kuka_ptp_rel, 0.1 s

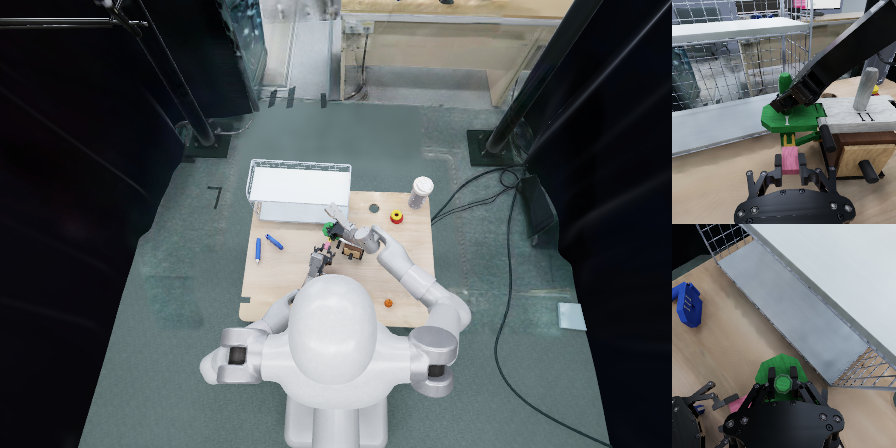R joints 35 22 -58 -82 39 40 2, 499 38 128, 47 53 -71, 76 -65 2, 17. L joints 1 24 53 -82 -23 -15 28, 424 58 84, 93 -28 -25, -29 -96 0, 20. Camera -17 -4 1415, 38 2 -92, 3 -100 -1

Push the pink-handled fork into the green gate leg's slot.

R: GRIP(0.0)
L: PTP_REL {A1 -0.23, A2 -0.09, A3 -0.06, A4 0.05, A5 -0.09, A6 0.21, A7 -0.06}
L: GRIP(0.0)
